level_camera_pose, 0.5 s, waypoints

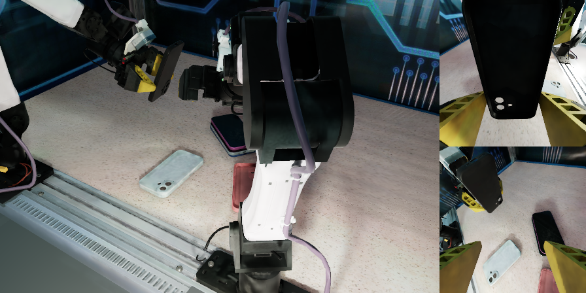R -17 390 750, -41 57 72, 91 29 29, 92. L -137 416 868, 84 37 -40, -40 -7 -91, 74. Camera 556, 0 57 82, 100 -1 0
R496597437459557572591529529092 L466604467584537460460493409074

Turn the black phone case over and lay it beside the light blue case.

R495575443429509570570508571093 L475588458592505461461500408033
